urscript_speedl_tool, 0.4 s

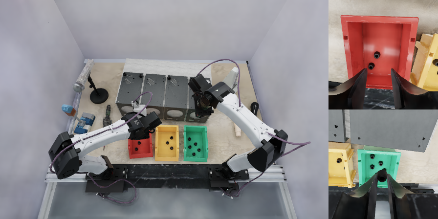R 177 763 382, 1 94 34, 100 -4 7, 16. L -118 856 314, -13 88 46, 99 8 13, 37. Camera 970, 1 88 47, 100 -1 0

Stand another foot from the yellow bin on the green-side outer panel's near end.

speedl(in_tool([0.054, 0.091, 0.003, 0.03, 0.01, -0.05]), a=5) # right
rq_move(221) # right
speedl(in_tool([-0.056, -0.015, 0.052, 0.08, 0.05, -0.06]), a=5) # left
rq_move(144) # left
